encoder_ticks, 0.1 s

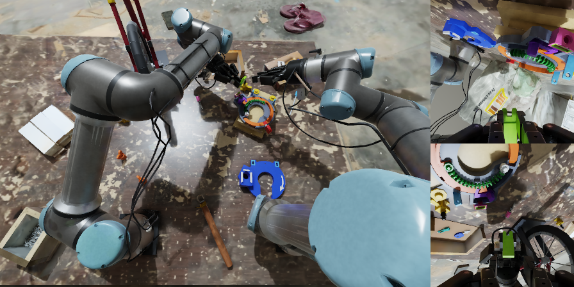R joints 66 -92 121 -124 -36 -62, 544 -163 258, 36 73 -58, -72 62 32, 38. L joints 64 -34 48 -35 -162 142, 568 -103 195, -67 -73 -11, 72 -62 -33, 20. Camera 82 12 780, 36 -3 -93, -1 -100 2
2802,1006,3429,639,1640,1345,38,2780,1660,2598,1653,206,3660,20

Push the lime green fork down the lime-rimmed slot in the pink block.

2854,1064,3440,501,1633,1433,38,2780,1660,2598,1653,207,3660,0
